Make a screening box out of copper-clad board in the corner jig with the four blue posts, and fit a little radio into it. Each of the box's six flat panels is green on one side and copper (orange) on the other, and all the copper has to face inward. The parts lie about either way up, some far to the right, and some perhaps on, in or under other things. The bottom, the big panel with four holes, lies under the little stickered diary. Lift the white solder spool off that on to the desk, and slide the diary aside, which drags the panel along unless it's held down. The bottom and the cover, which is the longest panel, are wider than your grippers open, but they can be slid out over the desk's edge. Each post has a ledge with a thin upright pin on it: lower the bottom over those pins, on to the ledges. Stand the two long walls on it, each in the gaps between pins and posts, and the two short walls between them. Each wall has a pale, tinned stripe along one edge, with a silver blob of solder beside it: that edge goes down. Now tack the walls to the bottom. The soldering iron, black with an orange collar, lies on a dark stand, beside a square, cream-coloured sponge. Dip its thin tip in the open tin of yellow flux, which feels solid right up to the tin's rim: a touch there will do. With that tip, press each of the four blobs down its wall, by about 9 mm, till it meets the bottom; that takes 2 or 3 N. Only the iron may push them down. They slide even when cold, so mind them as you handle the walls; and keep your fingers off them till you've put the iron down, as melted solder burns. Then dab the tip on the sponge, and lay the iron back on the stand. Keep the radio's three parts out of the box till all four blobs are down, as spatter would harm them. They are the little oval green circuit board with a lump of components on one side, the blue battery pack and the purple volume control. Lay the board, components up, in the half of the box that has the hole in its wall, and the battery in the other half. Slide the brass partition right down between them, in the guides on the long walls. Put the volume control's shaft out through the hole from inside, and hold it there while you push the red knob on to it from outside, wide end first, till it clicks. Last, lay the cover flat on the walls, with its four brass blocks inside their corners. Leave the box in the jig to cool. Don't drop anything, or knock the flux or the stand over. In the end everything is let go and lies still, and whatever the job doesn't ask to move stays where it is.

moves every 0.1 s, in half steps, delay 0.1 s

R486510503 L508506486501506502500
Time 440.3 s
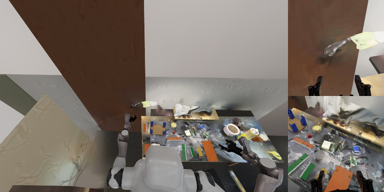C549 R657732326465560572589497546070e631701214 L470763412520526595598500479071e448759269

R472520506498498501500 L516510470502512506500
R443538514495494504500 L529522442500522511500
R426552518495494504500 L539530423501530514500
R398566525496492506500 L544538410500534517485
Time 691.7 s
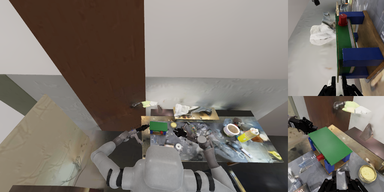C549 R572758365436550559568500574019e632732247 L513773385592500540500600500013e415730304

L461468498
L471472498
L482482498
L493490498
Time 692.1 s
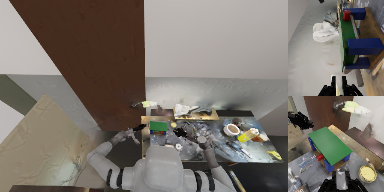C549 R572758365436550559568500574019e632732247 L507769384592500540500600500013e411727302

L496492501
L501494502
L501494502
L499494503
L499494503
L501494502
L499496503
L499496503
L499496503
L499496503
L499496503
L499496503
hold
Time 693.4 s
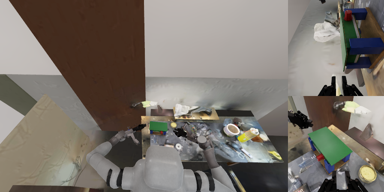C549 R572758365436550559568500574019e632732247 L507769385592500540500600500013e411726302

hold
hold
hold
hold
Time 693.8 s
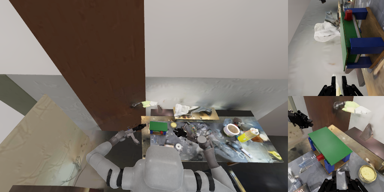C549 R572758365436550559568500574019e632732247 L507768385592500540500600500013e411726302

hold
hold
hold
hold
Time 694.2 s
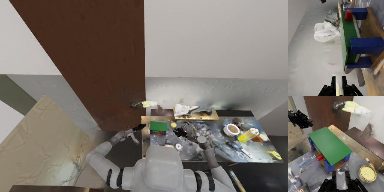C549 R572758365436550559568500574019e632732247 L507768385592500540500600500013e411726302

hold
hold
hold
hold
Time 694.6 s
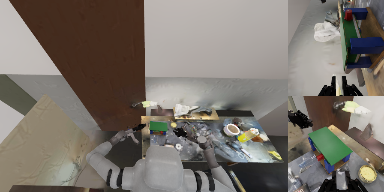C549 R572758365436550559568500574019e632732247 L507768385592500540500600500013e411726302

done
